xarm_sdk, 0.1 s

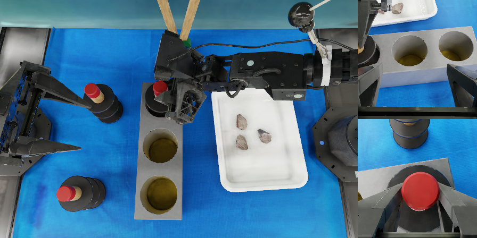R 81 48 169, 12 71 -70, 99 -16 0, 29. L -33 168 293, -9 -85 -51, -99 11 -1, 67. Camera -136 -2 676, 29 1 -96, 2 -100 -1
right.set_servo_cartesian([81.3, 47.6, 169.1, 179.8, -45.9, 81.0])
right.set_gripper_position(353)
left.set_servo_cartesian([-32.8, 168.3, 293.2, -179.3, -59.1, -97.1])
left.set_gripper_position(817)

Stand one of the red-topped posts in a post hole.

right.set_servo_cartesian([80.3, 47.9, 151.1, 179.8, -45.0, 81.0])
right.set_gripper_position(0)
left.set_servo_cartesian([-32.8, 168.3, 293.1, -179.3, -59.0, -97.1])
left.set_gripper_position(828)
